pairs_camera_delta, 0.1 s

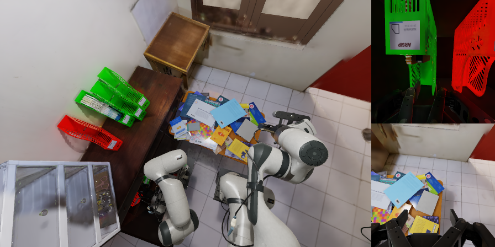R 452 17 696, 28 -20 94, 94 23 -23, 89. L -430 580 1207, -88 -35 31, -42 88 -20, 38. Camera 1128, -15 -29 -95

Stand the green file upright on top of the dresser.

L: position x=-39 y=-8 z=+20 rotation rx=+0.3 ry=-3.0 rz=-1.3 grip=-1
